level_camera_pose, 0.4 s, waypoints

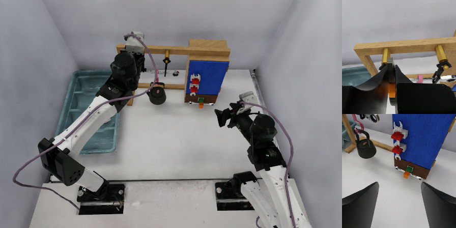R 221 643 433, -42 10 90, 91 -2 42, 68. L -125 521 601, 4 1 100, 99 10 -4, 10. Camera 942, 1 85 53, 100 -1 0
R555661358458510590591498542068 L469630400504501600599510496010

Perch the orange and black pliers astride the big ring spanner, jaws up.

R555662360459509591591501541068 L473630409504501600600501496000
